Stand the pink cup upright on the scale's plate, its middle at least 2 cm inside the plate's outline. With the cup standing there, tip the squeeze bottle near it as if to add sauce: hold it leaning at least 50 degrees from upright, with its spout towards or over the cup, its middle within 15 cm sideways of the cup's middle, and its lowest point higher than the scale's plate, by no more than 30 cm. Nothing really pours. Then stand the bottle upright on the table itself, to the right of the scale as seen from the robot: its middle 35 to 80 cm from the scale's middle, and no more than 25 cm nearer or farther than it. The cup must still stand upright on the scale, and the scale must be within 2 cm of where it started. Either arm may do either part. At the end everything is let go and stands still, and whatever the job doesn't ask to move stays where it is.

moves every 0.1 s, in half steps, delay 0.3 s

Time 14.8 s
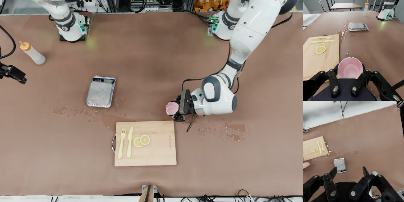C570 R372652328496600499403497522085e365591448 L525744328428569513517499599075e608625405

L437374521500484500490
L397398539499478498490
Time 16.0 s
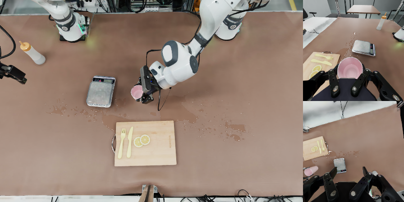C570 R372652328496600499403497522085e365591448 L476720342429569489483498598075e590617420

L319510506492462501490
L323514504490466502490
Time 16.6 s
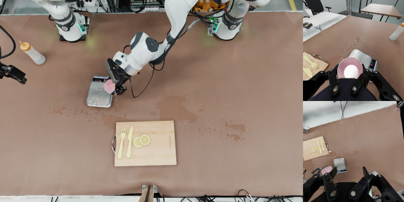C570 R372652328496600499403497522085e365591448 L443723350435571474458495590075e565633432

L431536482489498505490
L458526479491500504490
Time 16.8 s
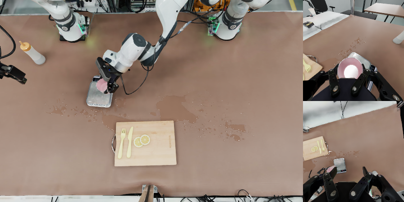C570 R372652328496600499403497522085e365591448 L430726353438572468450496587075e555646439

L470516482491502504490
L478502486491502504490
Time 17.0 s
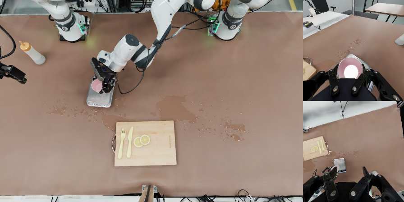C570 R372652328496600499403497522085e365591448 L424730354439571466449497586075e552654441

L484504489495502502490
L490504491
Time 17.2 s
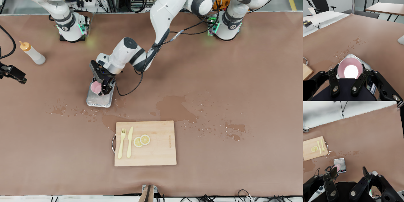C570 R372652328496600499403497522085e365591448 L421735354439571465448497585075e551661440

L490504493
L493504494
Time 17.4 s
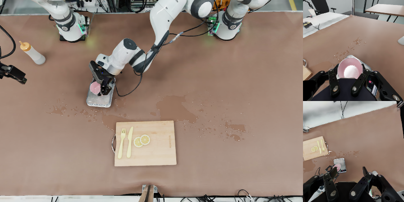C570 R372652328496600499403497522085e365591448 L420735353438570464449498586075e551664439

L494504496
L494504496
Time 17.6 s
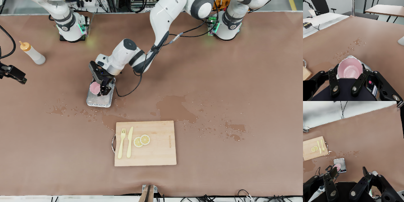C570 R372652328496600499403497522085e365591448 L419735352437569464449498586075e551665439

L494504496
L496504495
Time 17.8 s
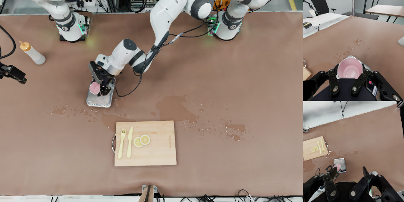C570 R372652328496600499403497522085e365591448 L419735352437569464449498586075e551666439

L497506497
L499506498
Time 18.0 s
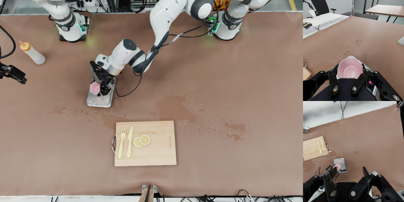C570 R372652328496600499403497522085e365591448 L419735352437569464449498586075e551666439

L501506497
L502506499
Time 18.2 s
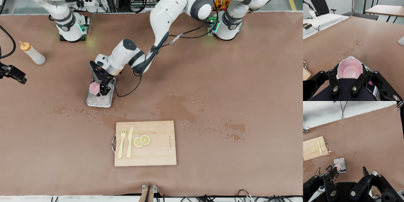C570 R372652328496600499403497522085e365591448 L419735352437569464449498586075e551667438

L504506500
L504506500
